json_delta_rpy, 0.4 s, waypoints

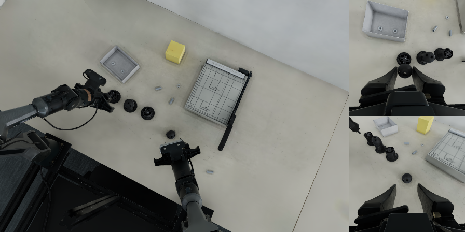R 216 -111 62, 51 45 -74, 66 -75 0, 49. L 261 199 79, 34 -13 -93, -17 -98 7, 35. Camera 130 -156 1101, 17 8 -98, 43 -90 0

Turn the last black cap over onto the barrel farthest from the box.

{"right": {"position": {"x": 0.1, "y": 0.1, "z": 0.2}, "rotation": {"roll": -0.1, "pitch": 0.1, "yaw": -0.2}, "grip": 0.51}, "left": {"position": {"x": 21.2, "y": -4.9, "z": -3.2}, "rotation": {"roll": 0.1, "pitch": 0.2, "yaw": 0.1}, "grip": 0.22}}
